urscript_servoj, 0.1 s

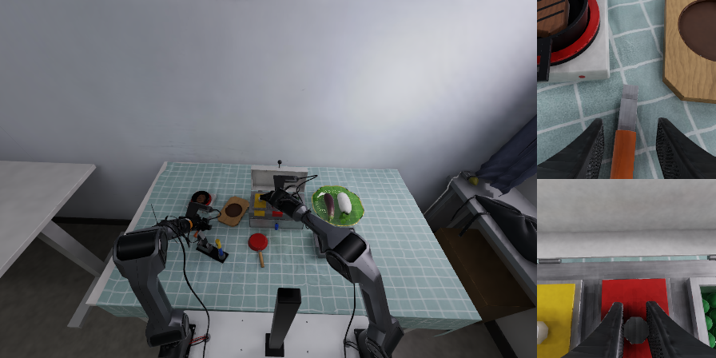R joints 40 125 -109 -35 50 58, 481 -4 152, 66 -1 -75, -1 -100 0, 16. L joints 15 106 -47 84 -21 -62, 420 321 45, 65 -19 -74, -27 -96 0, 36. Camera -110 38 865, 70 0 -71, 2 -100 2
servoj([0.7033, 2.1811, -1.8947, -0.6088, 0.8671, 1.0167]) # right
rq_move(215) # right
servoj([0.2634, 1.8465, -0.8177, 1.4682, -0.3632, -1.0748]) # left
rq_move(163) # left

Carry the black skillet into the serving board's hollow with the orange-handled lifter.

servoj([0.7003, 2.1893, -1.8877, -0.6025, 0.8574, 1.0111]) # right
rq_move(252) # right
servoj([0.2634, 1.8474, -0.8167, 1.4634, -0.3649, -1.0730]) # left
